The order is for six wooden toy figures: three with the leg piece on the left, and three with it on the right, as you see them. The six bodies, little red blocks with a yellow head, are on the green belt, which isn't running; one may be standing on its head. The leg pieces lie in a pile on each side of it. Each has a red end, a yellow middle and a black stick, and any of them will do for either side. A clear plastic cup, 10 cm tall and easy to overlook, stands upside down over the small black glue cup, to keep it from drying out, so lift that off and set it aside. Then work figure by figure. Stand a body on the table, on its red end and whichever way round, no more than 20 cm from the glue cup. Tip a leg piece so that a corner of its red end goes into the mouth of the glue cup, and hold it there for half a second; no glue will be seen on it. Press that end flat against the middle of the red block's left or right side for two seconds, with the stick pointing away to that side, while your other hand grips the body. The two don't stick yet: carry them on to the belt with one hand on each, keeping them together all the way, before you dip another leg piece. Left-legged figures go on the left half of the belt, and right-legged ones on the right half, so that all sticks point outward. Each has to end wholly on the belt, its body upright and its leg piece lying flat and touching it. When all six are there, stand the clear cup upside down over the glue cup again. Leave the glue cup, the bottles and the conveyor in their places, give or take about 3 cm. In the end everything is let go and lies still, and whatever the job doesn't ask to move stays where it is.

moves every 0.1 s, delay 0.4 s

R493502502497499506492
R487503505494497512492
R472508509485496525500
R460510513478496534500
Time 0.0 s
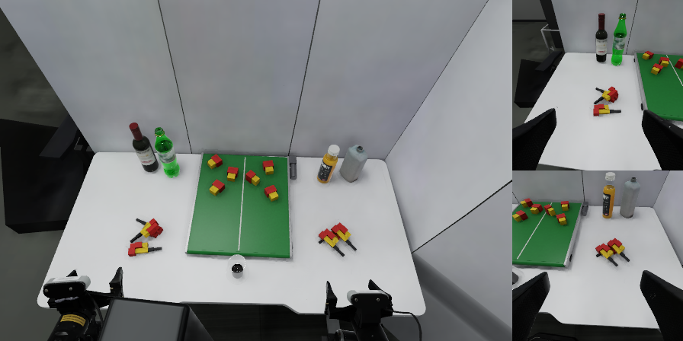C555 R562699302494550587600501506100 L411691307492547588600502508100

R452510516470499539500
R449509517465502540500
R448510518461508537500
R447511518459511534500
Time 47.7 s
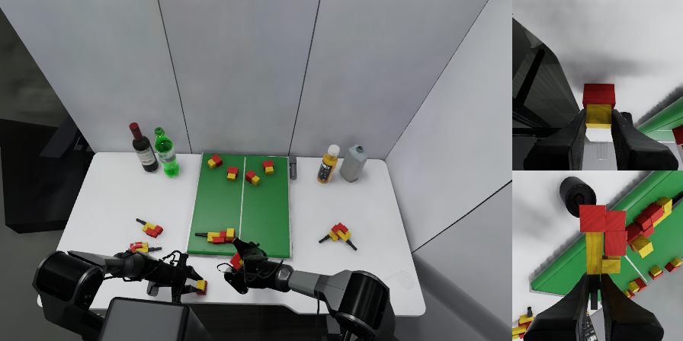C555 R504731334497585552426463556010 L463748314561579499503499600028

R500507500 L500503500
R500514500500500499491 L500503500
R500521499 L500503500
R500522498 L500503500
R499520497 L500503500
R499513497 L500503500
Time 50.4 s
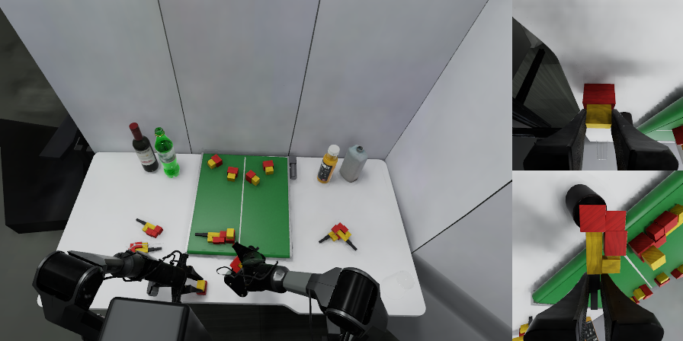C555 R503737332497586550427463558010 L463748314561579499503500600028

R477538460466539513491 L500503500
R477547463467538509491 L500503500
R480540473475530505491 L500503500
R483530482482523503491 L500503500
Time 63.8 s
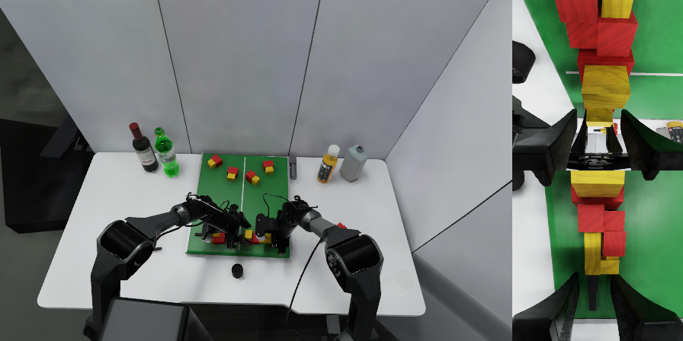C555 R522748348481598498503503600032 L499740353560580499502500600050

R496466527520513496500 L470476496512520508500
R492472538528517496500 L464485495518529511500
R485478550534521503500 L459493495523538514500
R480480557537522510500 L456499495525542516500
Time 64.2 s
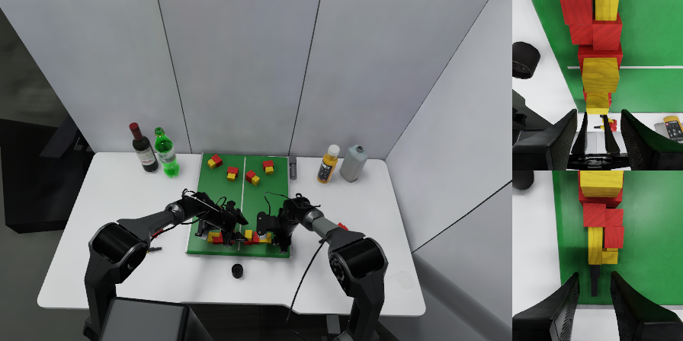C555 R523742349483599499503501600032 L496734353559580500505497600050

R478483557533521520516 L454503493523545518495
R476485556529518526516 L453504493521547519495
R473490555521514534508 L453505493518548520500
R473493556515511540500 L453505493515548520500
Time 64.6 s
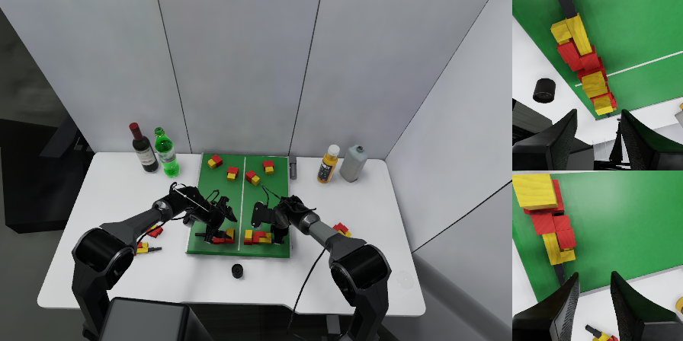C555 R522735360492595529520473594032 L485729353550587500536479591050

R477493552510507539500 L452506493512549521500
R481491541504504532500 L467503495507533514500
R479488544501502535500 L467503495505534514500
R478491545495498537500 L463505495503538516500
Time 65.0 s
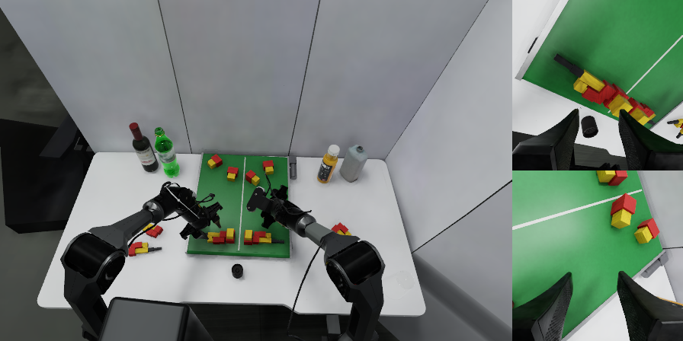C555 R516733379479578559546454576047 L470731352532595501580473553045

R478494545491495539500 L456507494502546520500
R483496532490494530500 L452508494499549522500
R487496521492494522500 L452508494497549522500
R492494511496497512500 L452509494492549522500
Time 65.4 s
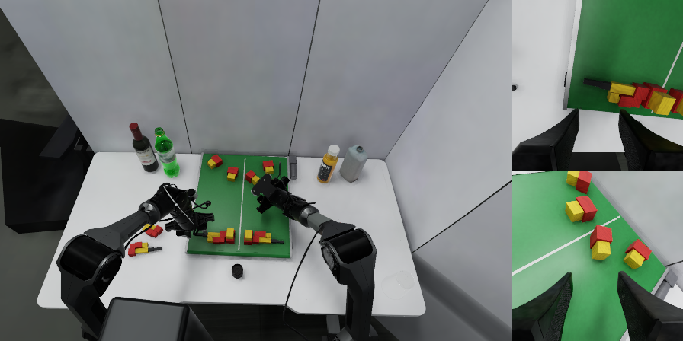C555 R511734394458562566565470570047 L459733350515599500598485511045

R493492504499498507500 L452511493489548523500
R495490502500499504500 L453512493484547523500
R496490502501499503500 L453512493481546523500
R497490502501500503500 L456511493479543521500
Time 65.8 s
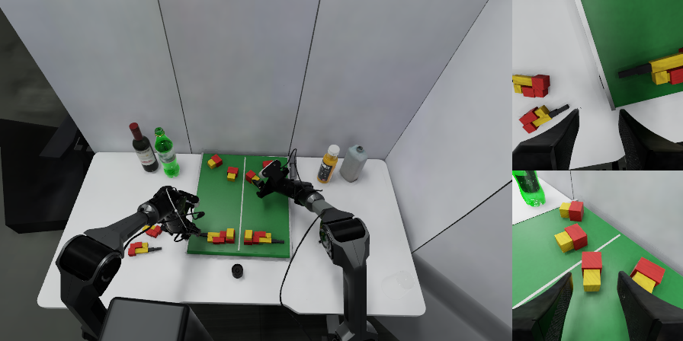C555 R508735405438552559568497574047 L445736349492600499590507458045

R497491502501500503500 L457511493477540520500
R497492502501500503500 L466508494480531516500
R498493502 L474505495484522513500
R499495501 L485502496491511508500
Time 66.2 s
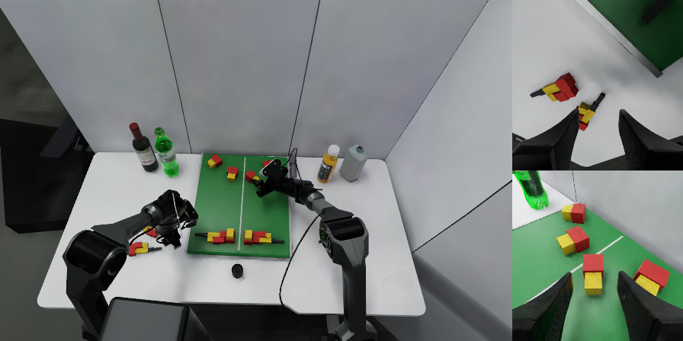C555 R507735406436551558567499575047 L431740347467594496553515416045

R500497501 L491500496495505505500
R500498501 L495500496497501503500
L496500496497500502500
L496500496498499502500
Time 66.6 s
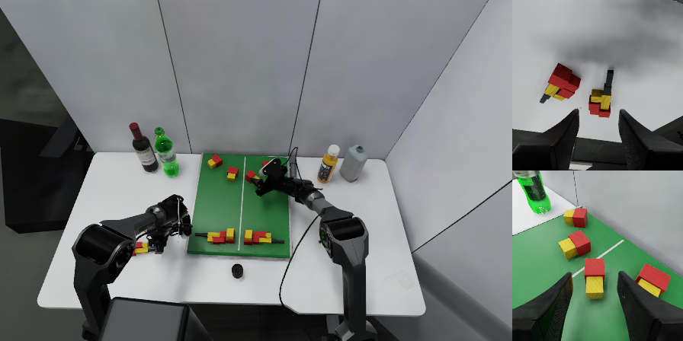C555 R506734406435550558566500575047 L421743346450586494519504402045

L496499496
L497499497
L498500498
hold
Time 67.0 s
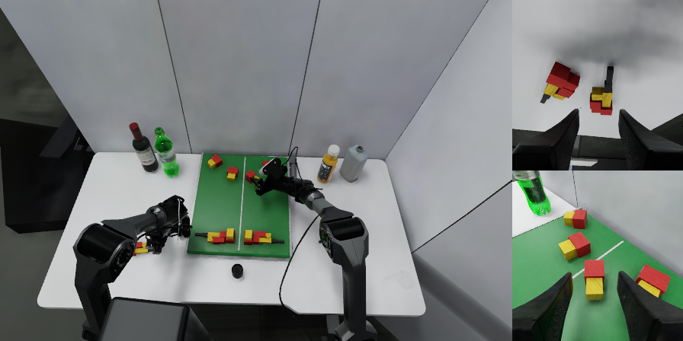C555 R506734406435549558567500575047 L420743346448585494516502401045

hold
hold
hold
R497505502 L497506500499500499500
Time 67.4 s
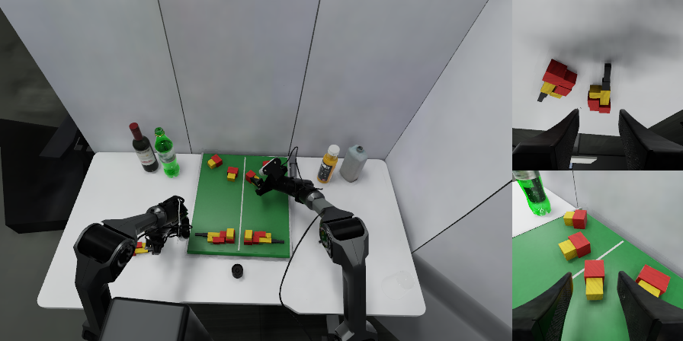C555 R506734406435549558567500575047 L419743345447585492516501401045

R494511505 L495513499
R490520509 L492523499
R486530511 L491530501
R485531509 L492530502
R487528508 L494526503
R493519505 L498516503
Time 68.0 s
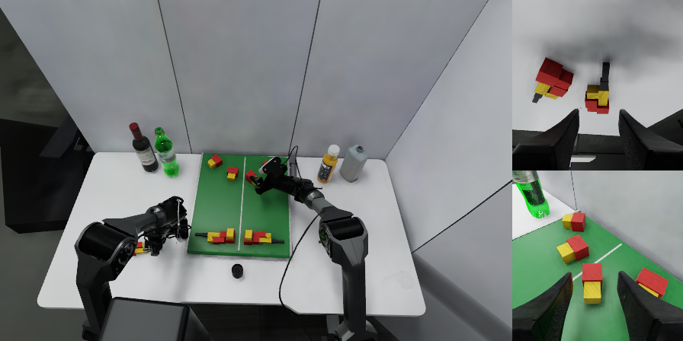C555 R506734408435548559567500574047 L417745344447584490517499401045

R498513503 L501508503
R501509502 L503503503
R502508501 L503502503
R502508501 L502502503
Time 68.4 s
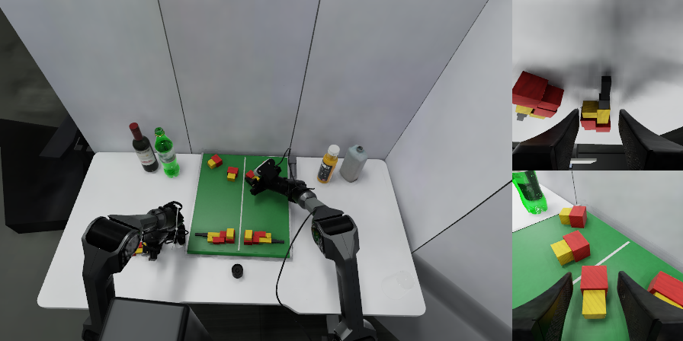C555 R501741411434548558566501575047 L414754344447584489516498401045

R502508500 L502502503
R501507500499500498460 L501501502
R500505500500500499460
R500502499500500500467
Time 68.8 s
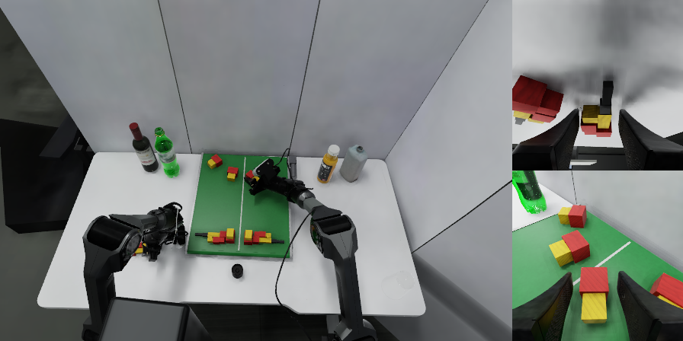C555 R501742411434548558566501575047 L414755344447584490516499401045

R500502499500500499474
R500502499499500500474
R500502499499500500474
L500500500499500500460
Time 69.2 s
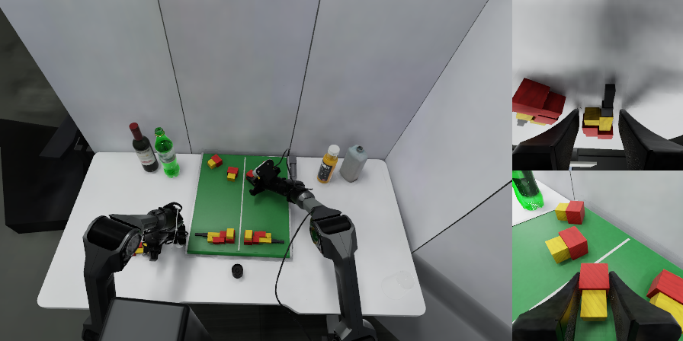C555 R501743411435549558567500575027 L414755344448585491516500401045

L500500500499500500460
L500500500499500500469
L501500500499500500469
L501500500500500500469
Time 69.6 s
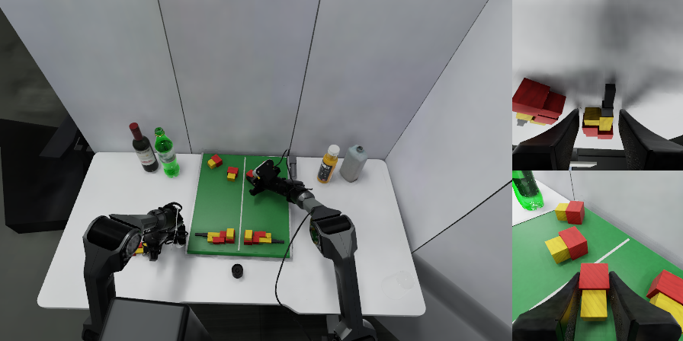C555 R501743412435548558567500575027 L414755344448585491516500401038

hold
hold
hold
hold
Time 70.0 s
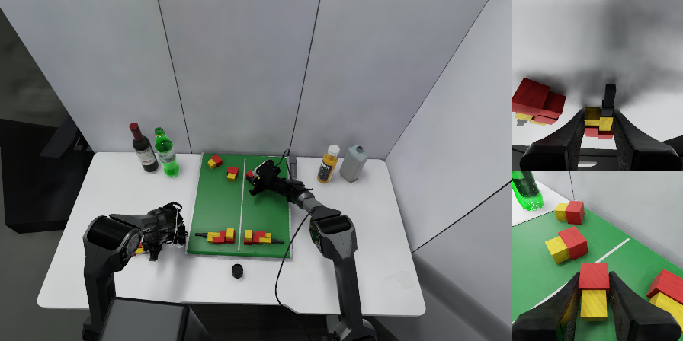C555 R501743412435549558567501574027 L414755344448585491516500401031

R500495499
R500490499
R500477495499502501490
R501464492497504503490
R503454478492512510490 L500494500
R504451465488520515490 L500488500
R508459450482528519490 L503474500500501500490
R511468442478533521490 L507462499502502499490
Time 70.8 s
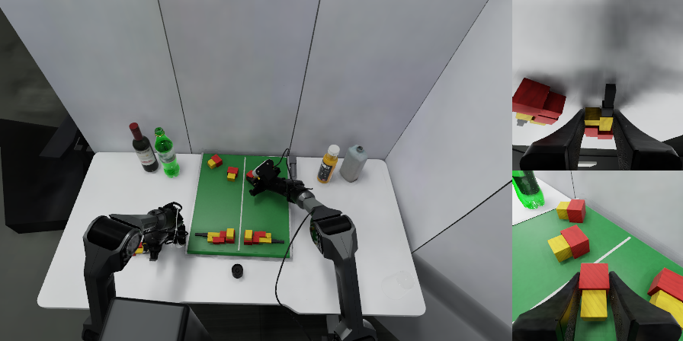C555 R501742410435550557567502574027 L414755344448585491516500401031

R514477437475535521490 L526459494505508497490
R515482435474535521490 L545463490508514494490
R515489432470533521490 L565471484511520490490
R515494430468532522490 L576478479513523487490
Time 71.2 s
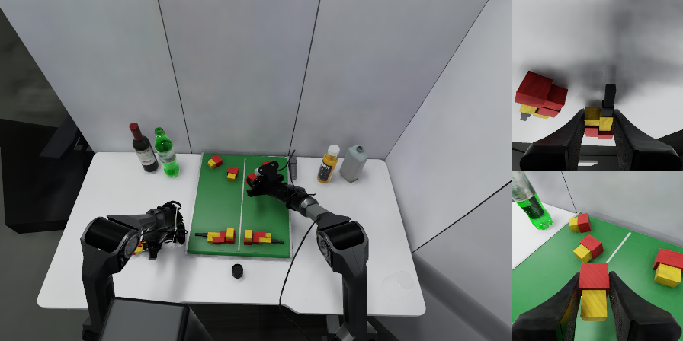C555 R502729397442551563580523555027 L414751345448585491516499401031

R515501428465532523490 L583482477514523484490
R514507427463533523490 L587484478514522481490
R514514428461533522490 L588486478512520479490
R514518429459533520490 L589487478510518478490
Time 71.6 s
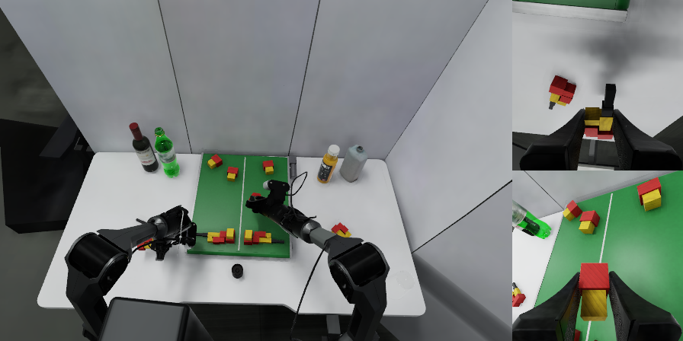C555 R505725375455561566585551511027 L429740342454588508499508400031

R513522431458532519490 L590488477508515478490
R511525433458531518490 L592487478506512477490
R509527436458530517490 L590489479504510477490
R507528438457530517490 L587492478502508479490
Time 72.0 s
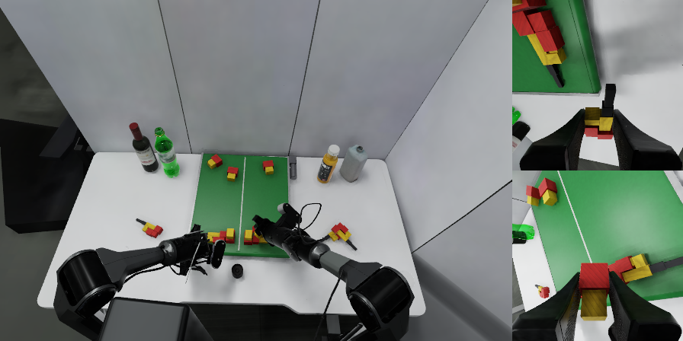C555 R510728351461576553565563458027 L456736334475593529476523406031

R505529446460529515490 L569494482501505483490
R504530453463528512490 L552496485500503487490
R502531468473521508490 L530497491500501491490
R501531478481515506490 L516497495500501494490
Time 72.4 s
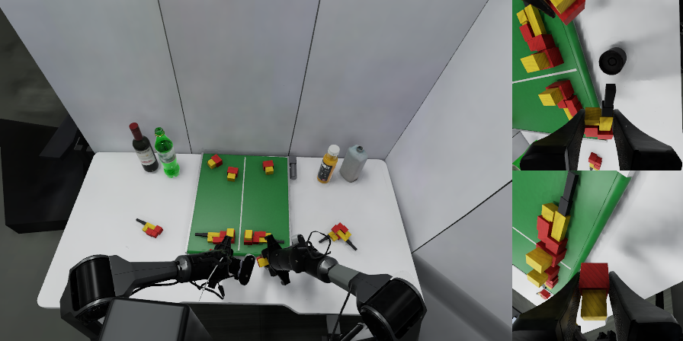C555 R514738329460588527532541414027 L484733327501593536469535411031

R500525491491508503490 L509496497500500496490
R501518497497505502490 L507496497500500497490
R501510501 L507496498500500497490
R502505501 L506497498
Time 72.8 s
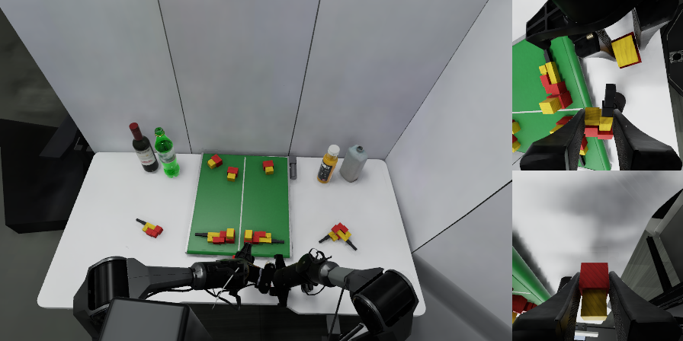C555 R515749314453588505502507400027 L498733322512592536470538413031

R503503501 L505497498
R503503501 L504498498
R503503500 L502498499
R504503500 L501498500
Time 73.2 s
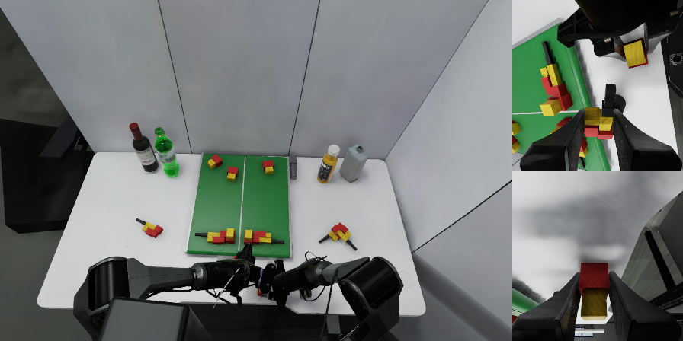C555 R514754313451587504498503400027 L499733322513592536471539413031

R504503500
R503503500
R503503500
R503503500 L500502500
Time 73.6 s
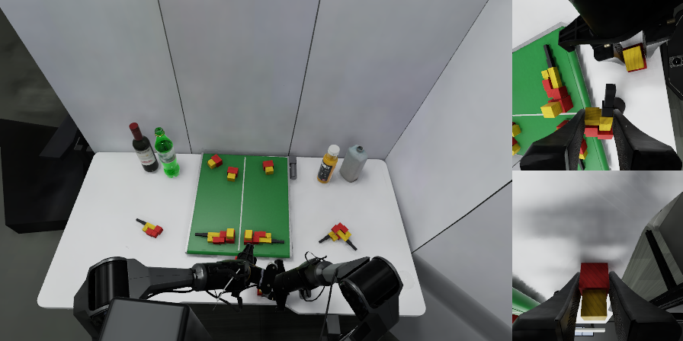C555 R514754313451587504498503400027 L500732322515592536471539413031

R503503500 L500506500
R503503500 L500513500500500499490
R503503500 L499520500
R503503500 L497523500
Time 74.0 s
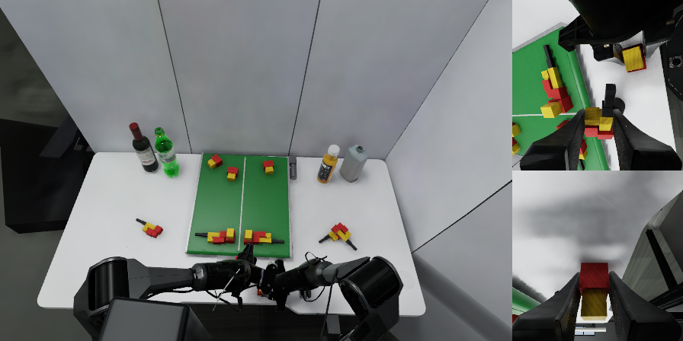C555 R514754313451587504497503400027 L500732322515592536471539413031

R503503500 L495521501
R503503500 L495515502
R503503500 L495510502
R503503500 L495508502
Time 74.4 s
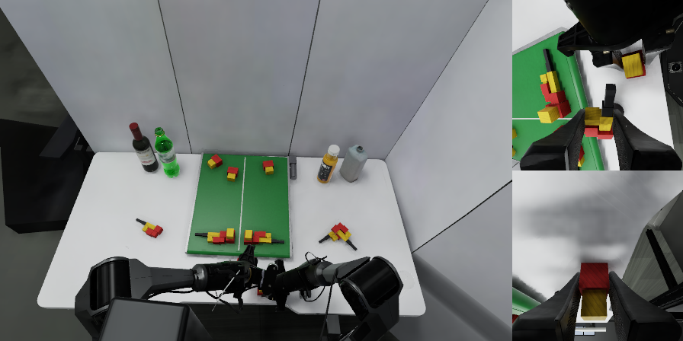C555 R514754313450587504497503400027 L502735321518592535473539412031

R503503500 L494507502
R503503500 L494507502
R503503500 L495505502
R503503500 L497503501
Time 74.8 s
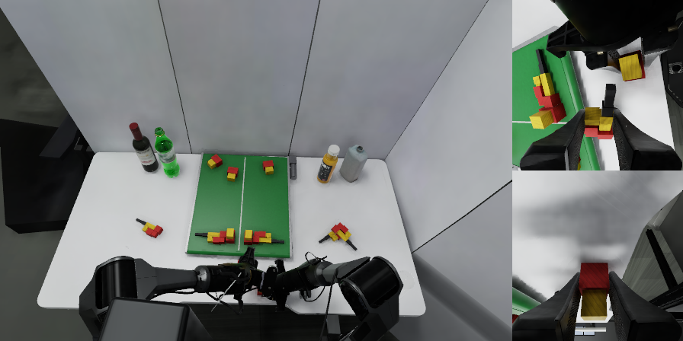C555 R514754313450587504497503400027 L502738321518592535473539412031

R503503500 L498502501
R503503500
R503503500
R503503500
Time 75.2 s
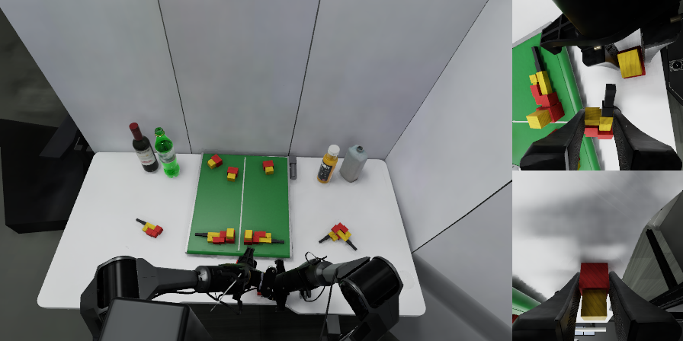C555 R514754313450587504497503400027 L501739321516592536472539412031

R503503500
R503503500
R503503500
R503503500 L500494500
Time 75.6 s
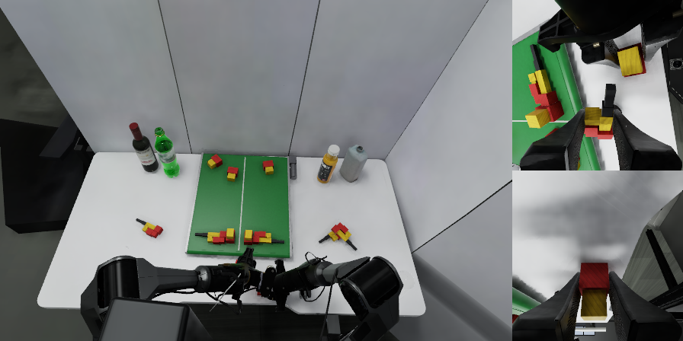C555 R514754313450587504497503400027 L500739322516592536472539412031

R503503500 L500489500
R503503500 L495481496496494496490
R503503500 L490474493492487492490
R503503500 L483475488485475487490
R503503500 L476483484479467484490
R503503500 L474491481475460482490
R503503500 L476494480474456481490
R503503500 L482495482474455480490
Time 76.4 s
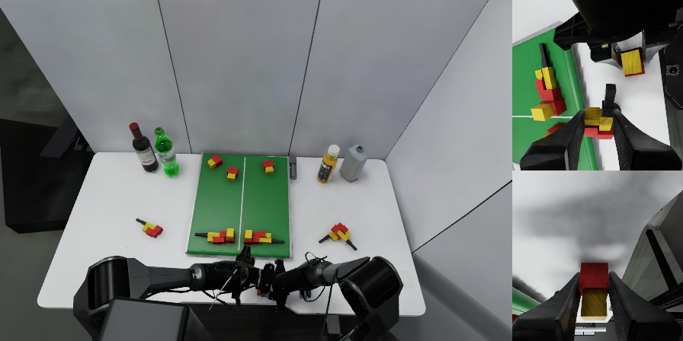C555 R514754313450587504497503400027 L500734321519592533480537409031

R503503500 L486496484475454481490
R503503500 L489497485475454482490
R503503500 L491498487475453483490
R503503500 L493499488474453484490
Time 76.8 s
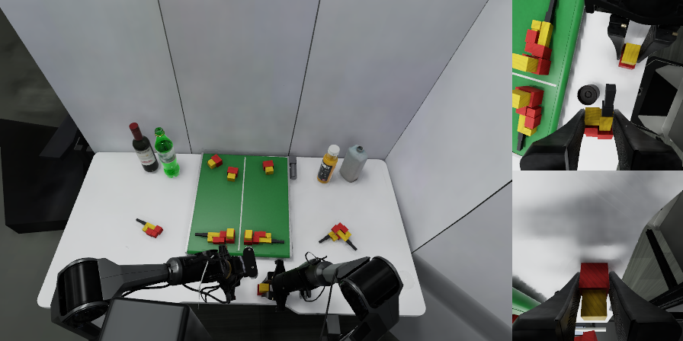C555 R514754313450587504497503400027 L490732316523596518527512404031

R503503500 L495500490474453484490
R503503500 L497502491474453486490
R503503500 L498503493474453487490
R503503500 L500505495473452489490
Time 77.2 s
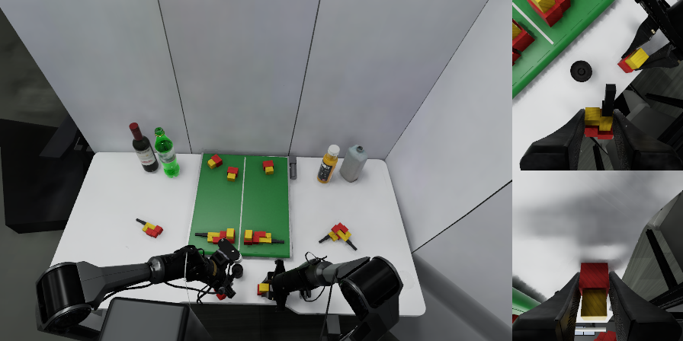C555 R514754313450587504497503400027 L485732312533594507571481432032

R503503500 L502506496473452490490
R503503500 L505508498473452491490
R503503500 L506512499472452493490
R503503500 L508516500471453495490
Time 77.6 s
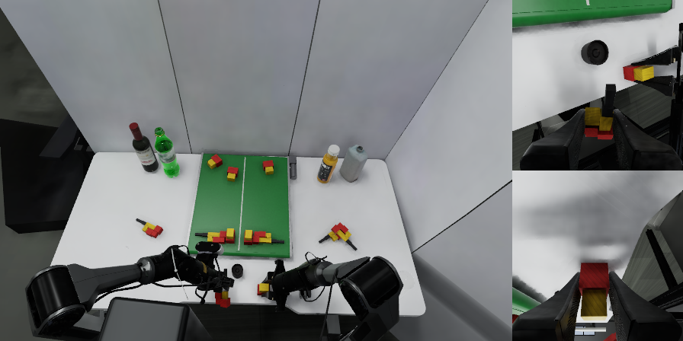C555 R514754313450587504497503400027 L483734309542591500590459485032

R503503500 L509518501471453496490
R503503500 L512520502471452497490
R503503500 L514522504472452498490
R503503500 L517524505473454499490
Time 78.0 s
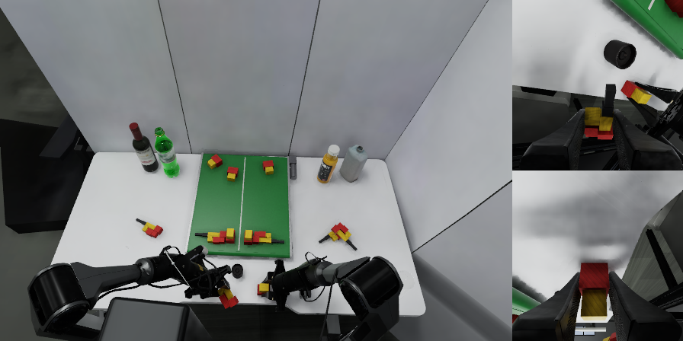C555 R514754313450587504497503400027 L483738309549587498579457545032

R503503500 L520525505474456500490
R503503500 L520519505480465500490
R503503500 L518513505486474499490
R503503500 L513506503493486499490
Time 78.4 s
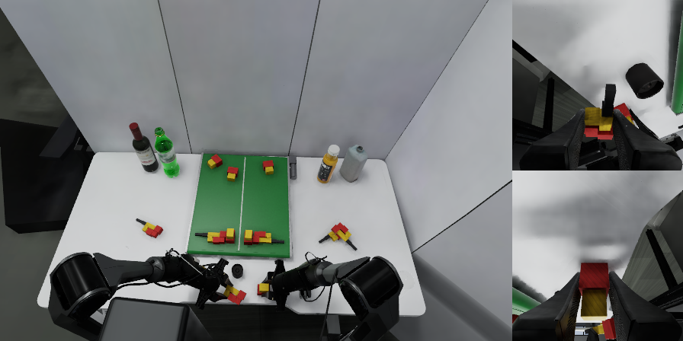C555 R514754313450587504497503400027 L486746310550587498542478588032

R503503500 L509501501496493499490
R503503500 L507498501499498498490
R503503500 L507497500
R503503500 L506497499
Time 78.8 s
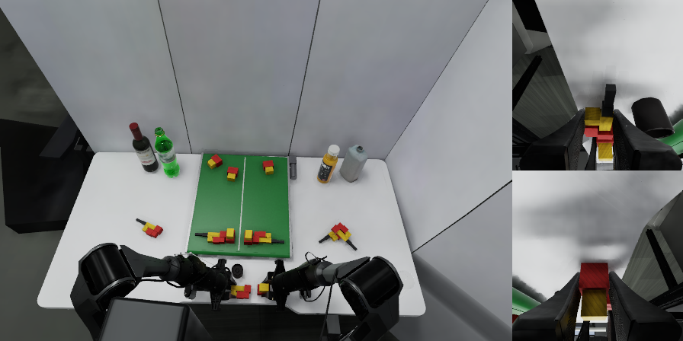C555 R514754313450587504497503400027 L489753312548588499505498600032

R503503500 L506497499
R503503500 L505498499
R503503500 L504498499
R503503500 L502499499
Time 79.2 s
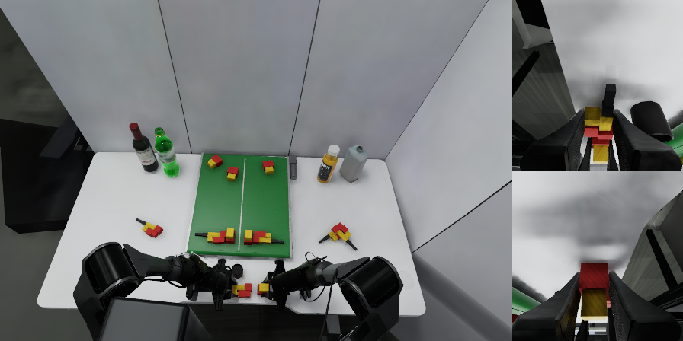C555 R514754313450587504497503400027 L490754312548588500501500600032

R503503500
R503503500
R503503500
R503503500
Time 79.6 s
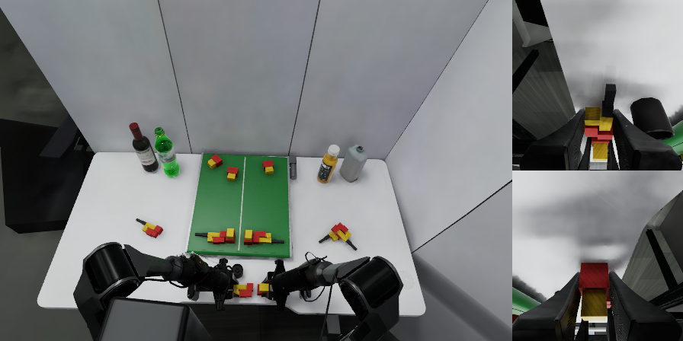C555 R514754313450587504497503400027 L491753313549587500501499600032

R503503500 L503501499
R503503500 L504502500
R502502500 L508503500
R502502500 L510503501
